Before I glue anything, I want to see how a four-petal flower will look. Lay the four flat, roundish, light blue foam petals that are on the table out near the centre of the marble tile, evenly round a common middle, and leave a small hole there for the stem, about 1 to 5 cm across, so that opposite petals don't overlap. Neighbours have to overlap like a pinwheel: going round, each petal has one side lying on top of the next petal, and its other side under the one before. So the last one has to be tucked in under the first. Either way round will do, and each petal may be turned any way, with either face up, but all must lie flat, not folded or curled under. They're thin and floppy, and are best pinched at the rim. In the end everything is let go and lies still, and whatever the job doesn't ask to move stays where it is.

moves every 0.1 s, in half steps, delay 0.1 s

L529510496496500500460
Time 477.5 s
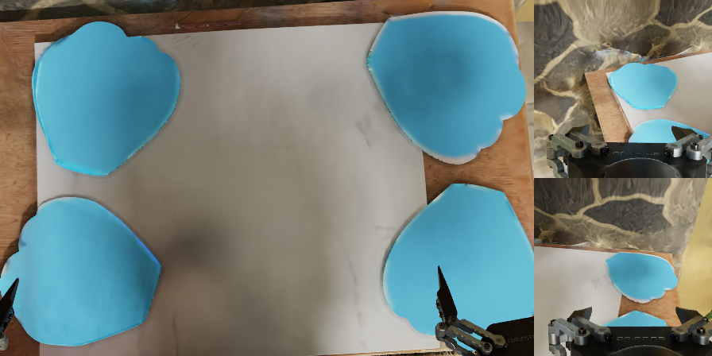C582 R557681255487555582598498517104e574610108 L421683254520559578596506472104e415605112

L559520492493498502460
L555512495496500499460
L556508498494500498460
L562514496491498501467
L579512496494500500479
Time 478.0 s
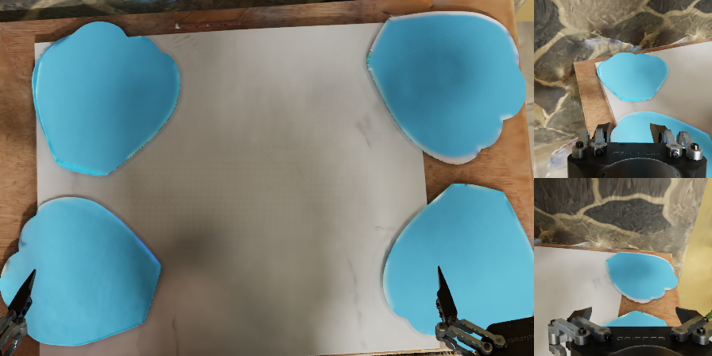C582 R557681255487555582598498517104e574610108 L431687252517564575596506473046e419607112

L577514495494500500492
L577516495491498501500
L577514495492498499500
L576514497494500500500e506518513
L566516495494500500500e496516516
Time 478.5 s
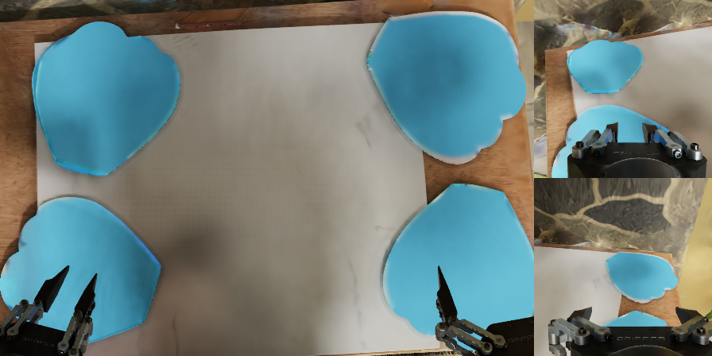C582 R557681255487555582598498517104e574610108 L449692250515570570596505474032e425612112

L562514496494502500500
L548512497494500500500
L530506501
L521508501e484506513
L517514500498500499500e477506515
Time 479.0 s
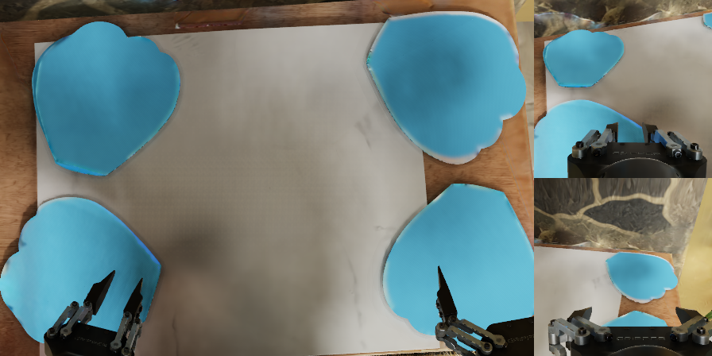C582 R557681255487555582598498517104e574610108 L460696249514573567597504474032e426615115

L520516497
L515512499498500499500
L511512498
L513512499497500501500e486508514
L513512499e481508516
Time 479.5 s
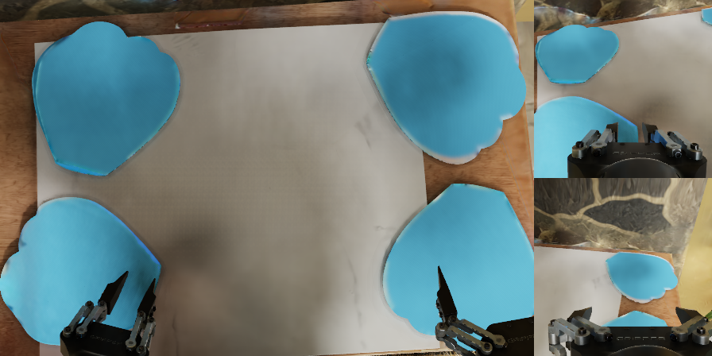C582 R557681255487555582598498517104e574610108 L463699249514574566597504475032e424616117

L513510501
L509506499
hold
hold
hold
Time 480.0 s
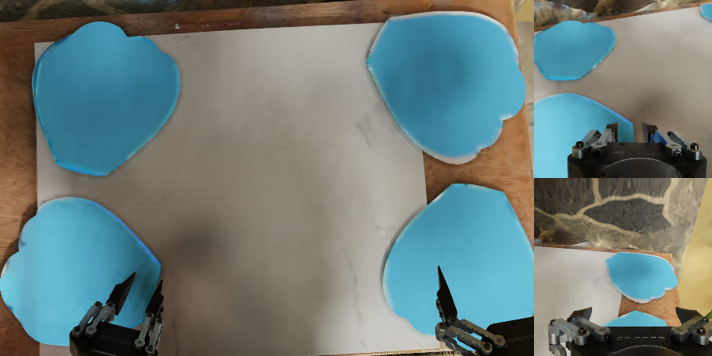C582 R557681255487555582598498517104e574610108 L465700249514575565596504474032e422617119

L502512501
L500520500
L501526498
L500520500498502499500e484504515
L503514499e479502516
L499512502
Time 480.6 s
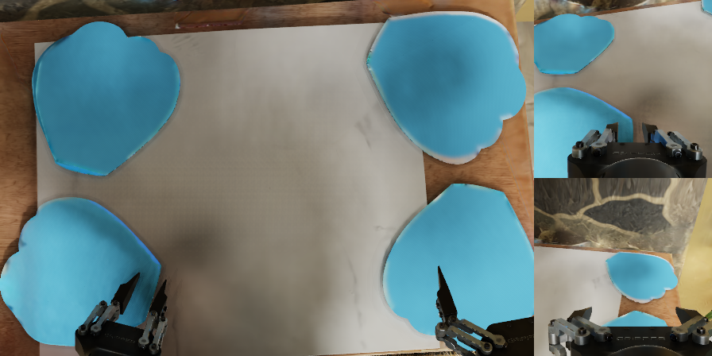C582 R557681255487555582598498517104e574610108 L465705249515575564596504474032e421618121

L503514499
L501516498
L501514498
L500508500500500500469
L502502501500500500469
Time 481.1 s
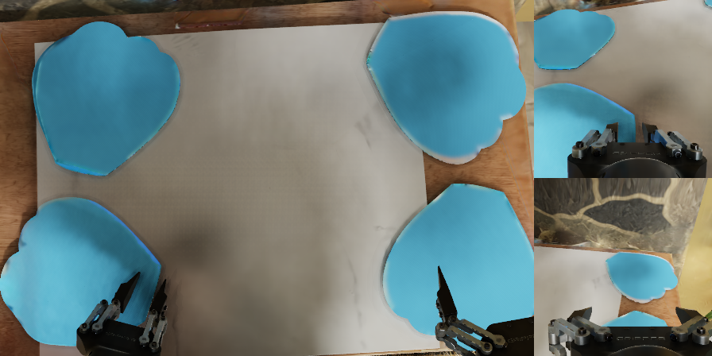C582 R557681255487555582598498517104e574610108 L464708249515575564596504474027e420619122

L503500499500500500479e492500505
L503500499500502500493e492500505
L502500501500502500493
L500500500500500500493
hold
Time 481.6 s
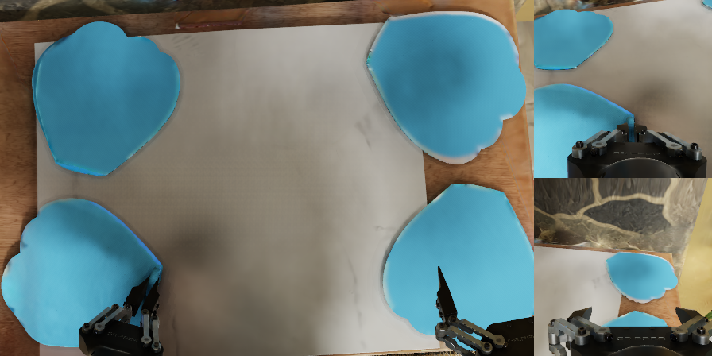C582 R557681255487555582598498517104e574610108 L465708249515575564596504473009e419619123

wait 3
L510482495500508500493
L523462491500518500493
L538460491500528500493
L545472489500534500493
L547486490500538500493
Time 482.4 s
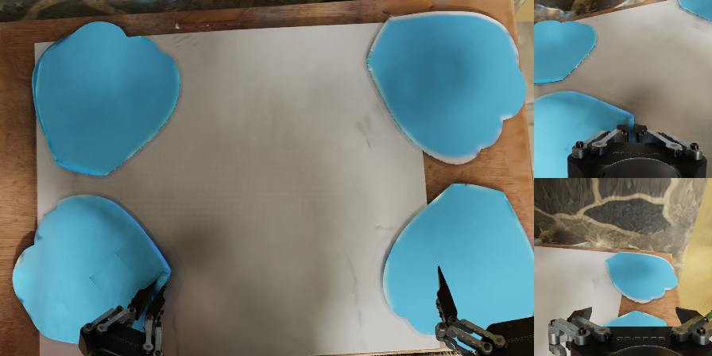C582 R557681255487555582598498517104e574610108 L469702247523575561592504460009e412616125

L545490494501538498493
L551494496501536498493
L552498498502532501493
L539500498500520500493e471506542
L530504499500510500493e486508531
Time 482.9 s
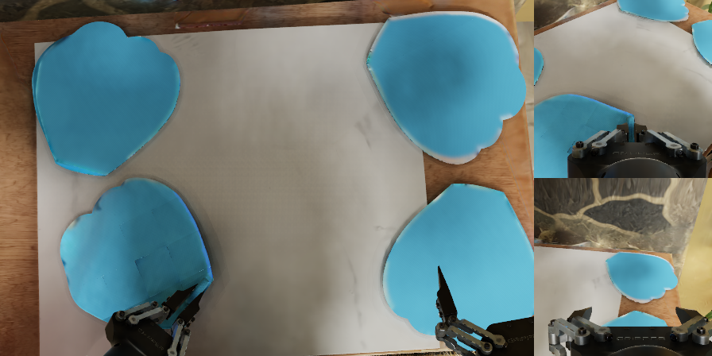C582 R557681255487555582598498517104e574610108 L480701245541575552576504435009e401616135

L528508500500508500493
L528508500500506500493
L521506501
L518508498
L513512499
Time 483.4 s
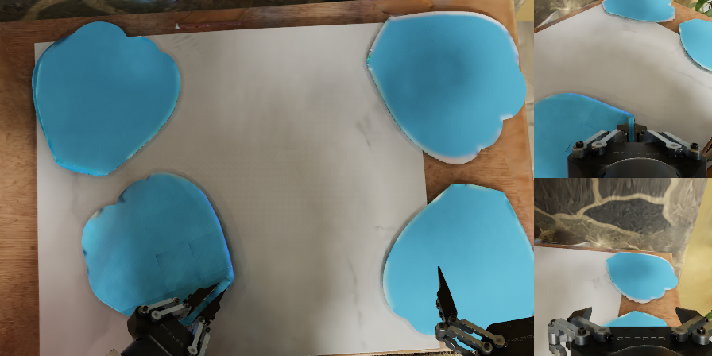C582 R557681255487555582598498517104e574610108 L486702246543575550573504431009e400618140

L511514500e499508515
L510514502e499506515
L511512500
L507506498
L506502500
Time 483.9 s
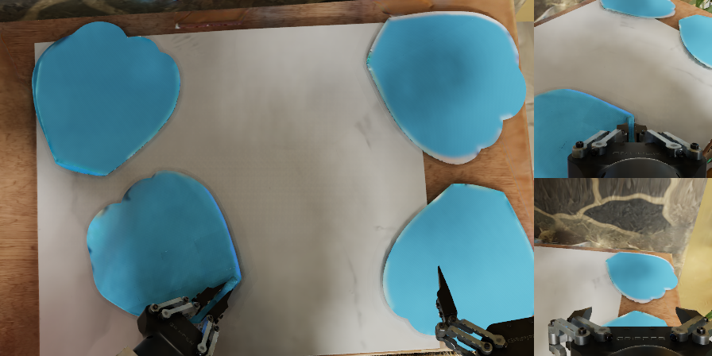C582 R557681255487555582598498517104e574610108 L488705246543575550573504431009e401620142

L504500500
hold
hold
hold
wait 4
R488510525488500498460 L500500500500502500514
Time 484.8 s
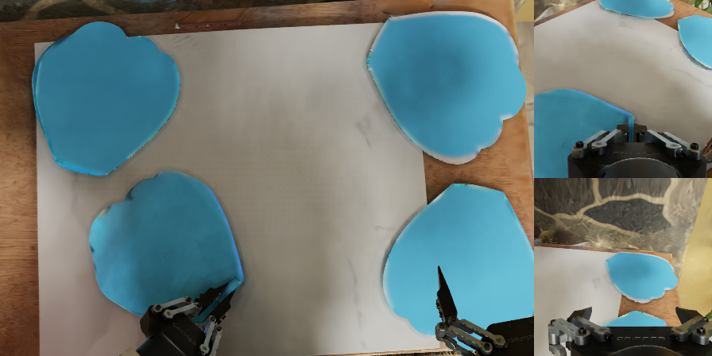C582 R557681255487555582598498517104e574611109 L488705246543575550573504431009e401620142

R478520552475500497460 L500500500500502500512
R480498552487498499460e537552561 L499500502500500500509
R481498550484496498460e548554576 L487478517500502500513
R476518551469494492467 L477454532498502499512
R478496552484496496478 L481460533502500501509
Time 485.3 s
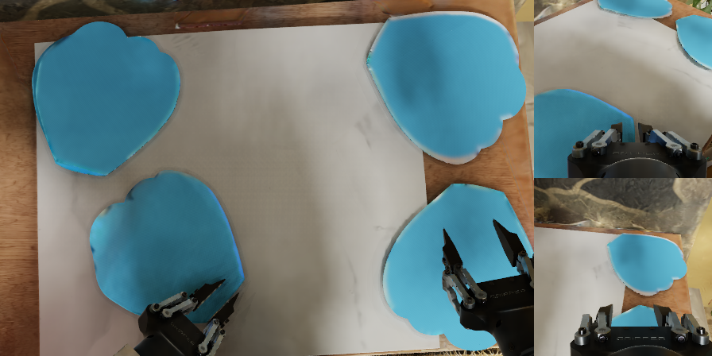C582 R553685264487570571598500518046e583621125 L487703247544576549572503430025e399620143

R492516531476492489492e706468690 L478472541503502499500e475494531
R485518535473490492500 L467482547e466492545
R486508548478490491500e608458699 L455480562501504503500
R487508557480490490500 L457484563
R479512561478490491500 L456488565502504501500
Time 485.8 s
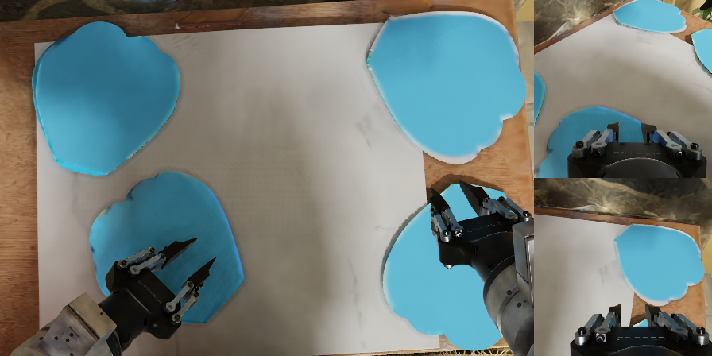C582 R548687273487584553597501523031e620616169 L480697258545575548570503429030e393618152

R484510565479492492500e520448672 L455492562
R487510572492492493500 L455496562
R485516573498490495500 L458498559500502500500e476490553
R474522567498490499500e483478583 L457498563e474486557
R490512550501494498500 L469500542501504503500
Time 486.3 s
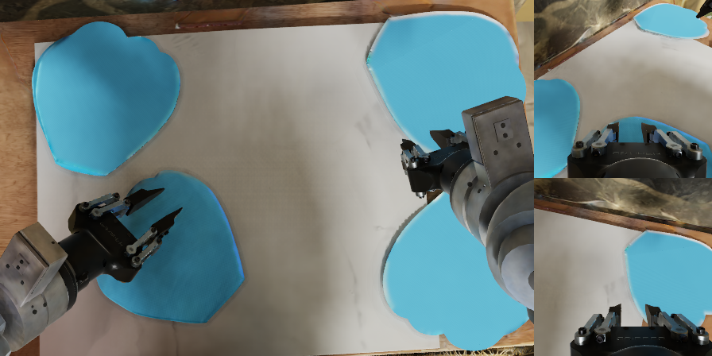C582 R542691289486590542595500531031e622609202 L470695272546575547568504427030e389617162

R490514548501494498500 L473504537
R481522550502492501500 L472510541
R481520555502494501500e479486554 L463510548500502500500
R490520543501496498500e486476553 L470506540e490492537
R497508531 L480504524
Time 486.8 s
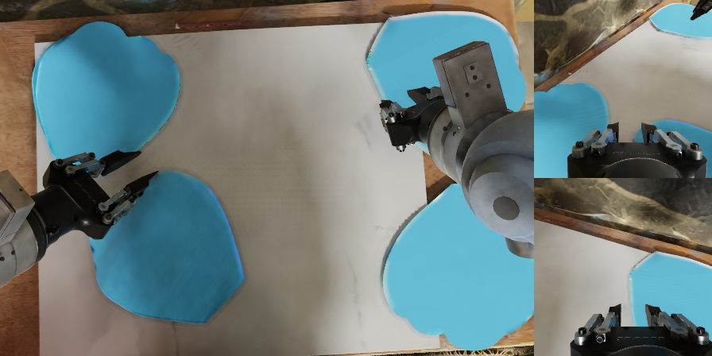C582 R537695301483589542593500537031e617606214 L463697282548575546566504425030e387616171

R497512520 L487508517
R494516517502498501500e494480528 L491512514
R493516519e495472535 L490512515498502499500
R500512517 L491508514
R499510515 L491506512
